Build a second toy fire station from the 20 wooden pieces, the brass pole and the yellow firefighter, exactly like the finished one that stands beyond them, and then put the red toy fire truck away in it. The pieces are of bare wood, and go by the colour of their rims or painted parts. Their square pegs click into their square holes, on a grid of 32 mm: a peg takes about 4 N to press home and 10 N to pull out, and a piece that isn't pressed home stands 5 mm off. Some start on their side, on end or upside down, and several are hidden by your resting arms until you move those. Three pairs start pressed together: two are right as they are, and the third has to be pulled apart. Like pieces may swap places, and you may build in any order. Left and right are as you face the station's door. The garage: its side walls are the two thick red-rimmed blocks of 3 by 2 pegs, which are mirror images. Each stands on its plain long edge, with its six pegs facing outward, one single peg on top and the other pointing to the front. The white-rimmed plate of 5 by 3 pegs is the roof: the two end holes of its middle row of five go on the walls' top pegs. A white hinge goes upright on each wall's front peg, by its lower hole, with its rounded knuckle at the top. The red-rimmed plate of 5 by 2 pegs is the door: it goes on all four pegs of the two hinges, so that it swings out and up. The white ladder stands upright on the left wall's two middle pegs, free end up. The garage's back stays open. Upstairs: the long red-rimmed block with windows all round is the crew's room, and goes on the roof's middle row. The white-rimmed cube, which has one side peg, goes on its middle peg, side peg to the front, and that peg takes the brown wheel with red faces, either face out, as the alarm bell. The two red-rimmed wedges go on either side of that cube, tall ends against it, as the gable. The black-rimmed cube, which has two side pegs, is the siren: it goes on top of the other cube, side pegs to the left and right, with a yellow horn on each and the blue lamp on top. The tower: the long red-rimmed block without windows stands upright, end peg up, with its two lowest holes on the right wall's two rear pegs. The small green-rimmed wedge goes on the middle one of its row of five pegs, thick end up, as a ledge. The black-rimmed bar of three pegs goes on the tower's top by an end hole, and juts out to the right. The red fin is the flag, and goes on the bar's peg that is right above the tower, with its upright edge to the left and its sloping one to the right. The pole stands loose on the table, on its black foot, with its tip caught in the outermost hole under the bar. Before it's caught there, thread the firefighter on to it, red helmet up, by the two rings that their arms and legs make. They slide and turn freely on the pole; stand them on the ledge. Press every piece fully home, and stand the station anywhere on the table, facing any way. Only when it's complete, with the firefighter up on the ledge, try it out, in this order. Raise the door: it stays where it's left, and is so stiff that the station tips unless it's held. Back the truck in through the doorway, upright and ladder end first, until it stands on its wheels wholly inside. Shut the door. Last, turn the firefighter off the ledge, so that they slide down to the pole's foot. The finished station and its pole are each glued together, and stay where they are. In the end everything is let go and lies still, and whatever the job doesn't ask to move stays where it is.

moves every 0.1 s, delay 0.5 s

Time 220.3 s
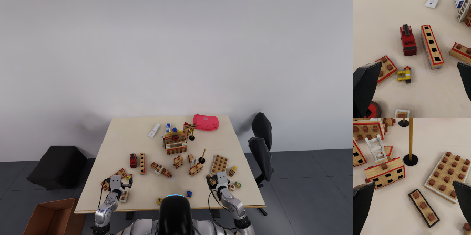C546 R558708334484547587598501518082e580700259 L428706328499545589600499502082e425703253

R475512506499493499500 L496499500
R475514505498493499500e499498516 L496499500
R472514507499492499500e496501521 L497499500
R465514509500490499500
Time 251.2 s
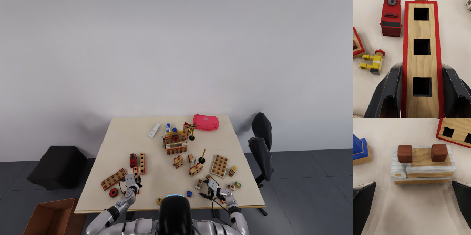C546 R546747328423550538547505588080e578707267 L440728336493553585597485518032e422684264

R502491506504501500500 L499516494496500504490
R501491505504501500500 L500513496497500503490
R501491505504500501500 L499508497498501503490
R503491506504500500500 L499507498
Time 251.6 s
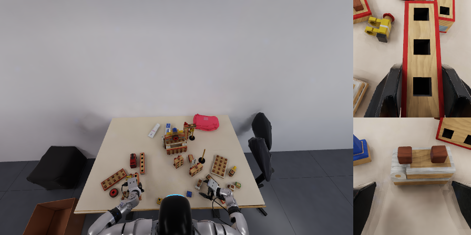C546 R546747328422550538547504588080e578707267 L440738329483567572595493529032e422690264

R503491507504501500500 L500507499
R502490506504501500500 L500506499
R502491506504500500500 L501506499
R502491506504500501500 L501506499e502510496
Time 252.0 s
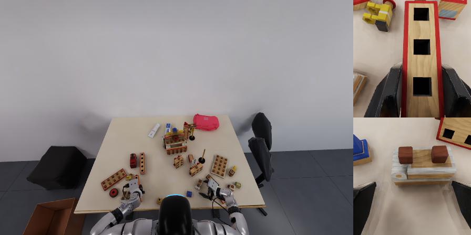C546 R546747328422550538546504588080e578707267 L440744327481570569595497530032e422695264

R502491506504501501500 L501506500e502511496
R502491506504501501500 L500503501
R501491506504500500500 L499502500
R501490506504500500500 L500502499
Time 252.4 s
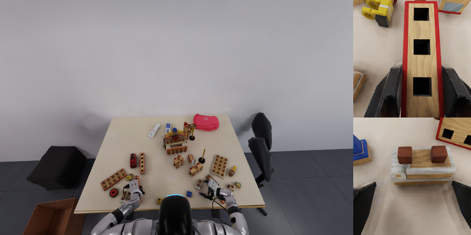C546 R546747328422550538546504588080e578707267 L439746327480570568595498530032e422697264

R502491506504500500500 L500502499
R502491506504501500500 L500502499
R503491506503501500500 L500502499
R502491506503501500500 L500502499
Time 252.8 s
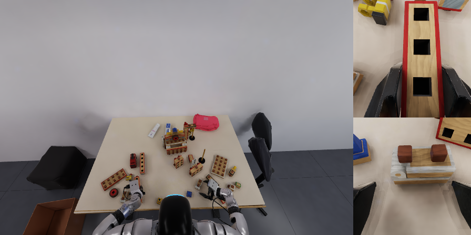C546 R546747328422550538547504588080e578707267 L440747327480570569595497530032e423699263

R502491506504500501500 L500502499
R502491506504500501500 L500502498
R502491506504500500500 L500502498
R501491506504500500500 L500502499
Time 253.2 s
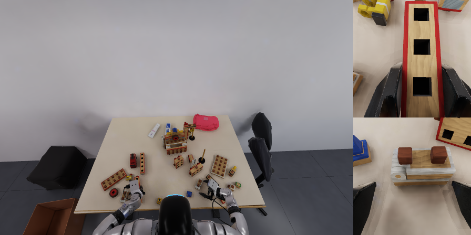C546 R546747328422550538546504588080e578707267 L440747327480570569595498530032e423699263

R501491506504500500500 L500502499
R502491506504501500500 L500502498
R502491505504501500500 L500502498
R500477509504501500494 L500502498499500500521
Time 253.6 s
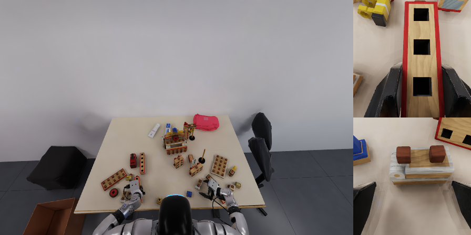C546 R546747328422550539547504588080e578707268 L440747327480569569596498529032e423700263

R500462513504502500494 L500502498499500500521
R499466512504502500500 L500502498499500500518
R496466520505506500489 L502499497
R494466528505509499489 L503497494
R493463532505510498494 L503494494
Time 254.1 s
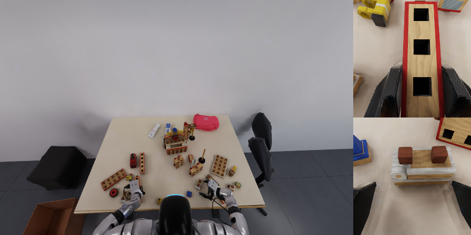C546 R546747328422550538547504588080e578707267 L440747327480569569596498529032e423700263

R494464532504513499492 L504490494
R496466533504516499492 L504488493
R497471528503514499495 L505489493
R498473527503515500500 L505486492
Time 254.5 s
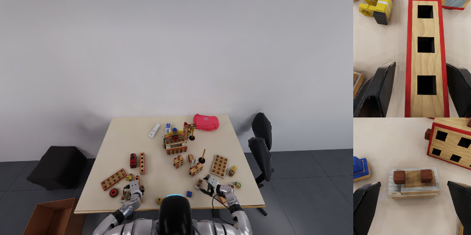C546 R545738332425551542550502586068e580702269 L439748326480570568596499530051e423699262

R498474526502517501500 L506485489e499489490
R498479519502513502500 L505487492e500493492
R497491517501511503500 L505491499
R496500518501511503500 L503495502
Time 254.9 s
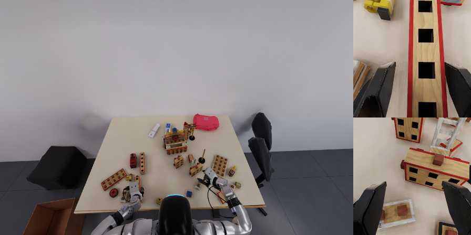C546 R542728343434552554563498578058e580699274 L440746323479570568596500529051e422696261

R494501519501511503500 L503499500
R499498514502508502500 L502499499
R500497511502505501500 L502500499
R500497510503503501500 L502500499
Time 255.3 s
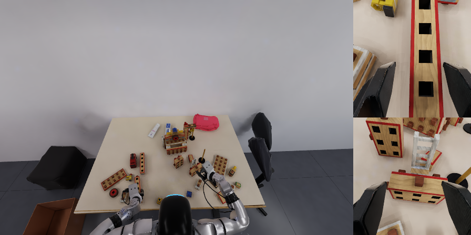C546 R541722350443552564574498567058e579699279 L441742320479570568595500530051e422693258

R499497510504502501500 L502500499
R501497510504502501500 L502500499
R501494511505502500500 L502500499
R500495510505501500500 L502500499
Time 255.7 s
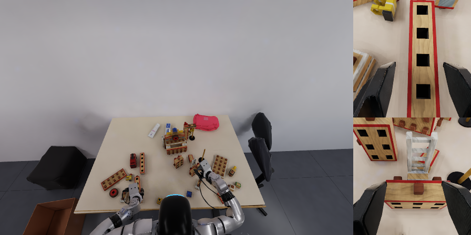C546 R539726354449553568581502559058e576703282 L441741320479569569596499530051e422693258

R501493510505501500500 L502500499
R502491509505501501500 L502500499
R502489508505501501500 L502500499
R501487507505501501500 L502500499
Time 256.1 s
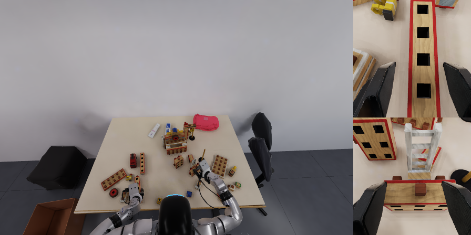C546 R538729355450553568582503558058e575705283 L441741320479570569596499530051e422693258

R501488506505501500500 L502500499
R501488506505501500500
R501487506505501501500
R502488506504501501500
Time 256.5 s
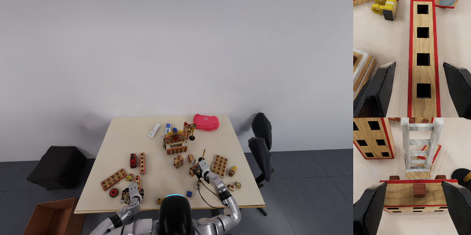C546 R537731356451554569582503557058e574706284 L441741320479570569596499530051e422693258

R502488506504501501500
R502488506504501501500
R501488506505501501500
R501487506505500501500
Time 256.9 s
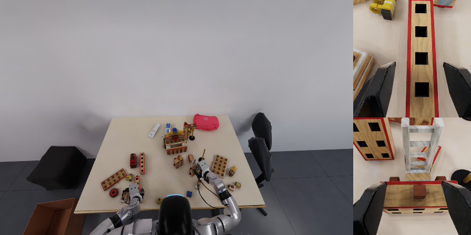C546 R537731356451553569582503557058e574706284 L442741320480570569596499529051e422693258

R501488505504500500500
R502490505503501500500
R502491504503501500500
R502492504503501500500
R502491504503501500500
R502491504503500500500
R502491504503500500500
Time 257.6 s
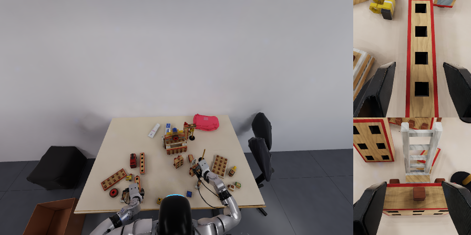C546 R537730357450552569582503557058e574706284 L442741320480570569596499529051e422693258

R502491504504500500500
R502492504503501500500
R502491504503501500500
R502492504503501500500
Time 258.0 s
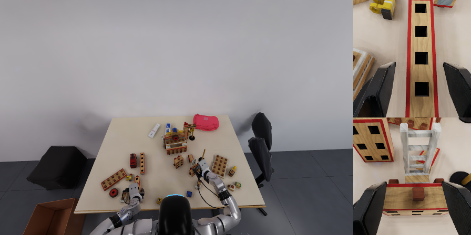C546 R537730357451552570582502557058e574706284 L442741320480570569596499529051e422693258

R502492504503500500500
R501491504504500500500
R502491504504501500500
R499494510504501500500
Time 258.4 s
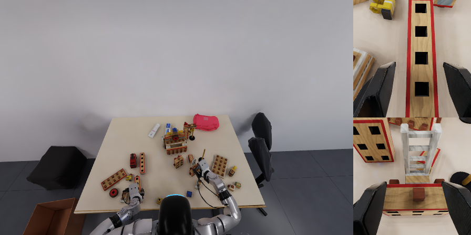C546 R537730357450552569582502557058e574706284 L442741320480570569596499529051e422693258

R496497515503501500500
R497497514503501500500
R498499512
R498498512
R497496513503500500500
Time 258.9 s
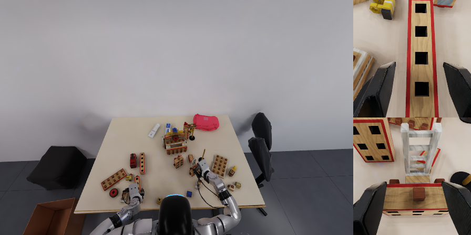C546 R537730357450552569582502557058e574706285 L442741320480570569596499529051e422693258

R499495510503500499500
R499495509503500500500
R498496509503501500500
R498495510503501500500
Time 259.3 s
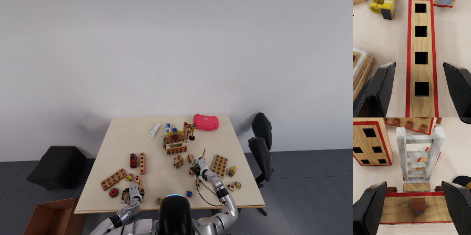C546 R535732360451552570583502556058e572707287 L442741320480570569596499529051e422693258

R498494509504501500500
R499494509504500500500
R499493507504500500500
R501492506503500500500
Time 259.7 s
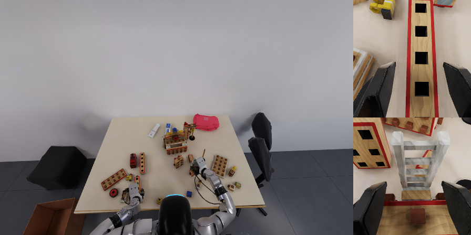C546 R534733362451553569582502557058e570708290 L442741320480570569596499529051e422693258

R500491505503500500500
R500491505503500500500
R500491504503500500500
R500491504503500500500
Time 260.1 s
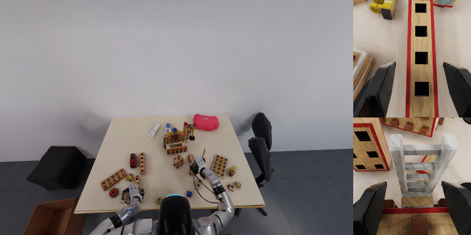C546 R533734364451552570583502556058e569708291 L442741320480570569596499529051e422693258

R500492504503500500500
R500491504503500500500
R500491504504500500500
R500491504504500500500
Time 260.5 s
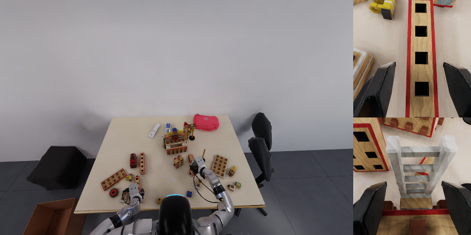C546 R533734364451553570582502557058e568708291 L442741320480570569596499529051e422693258

R500491505504501500500
R500491504503501501500
R501491504503500501500
R500491504
R501489505503500501500
R502486507503501500500
R501486506503500500500
R501489505503501500500
R502491504503501501460
